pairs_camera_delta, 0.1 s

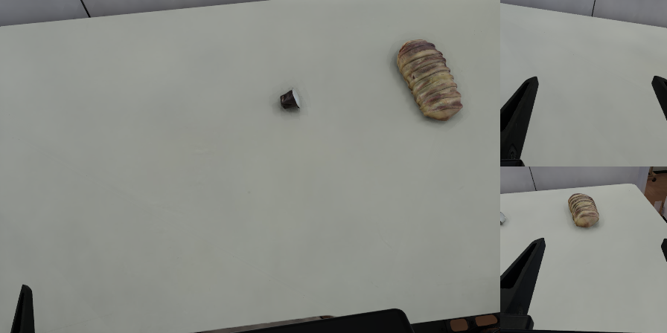R 361 94 523, -6 -92 38, 100 -3 8, 97. L -304 156 503, -7 -90 44, 98 -14 -12, 97. Camera 660, 0 -36 -93

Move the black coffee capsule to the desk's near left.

R: position x=-3 y=-27 z=+6 rotation rx=-6.7 ry=+1.7 rz=-0.6 | L: position x=+28 y=-46 z=+1 rotation rx=-6.3 ry=+5.0 rz=+7.5
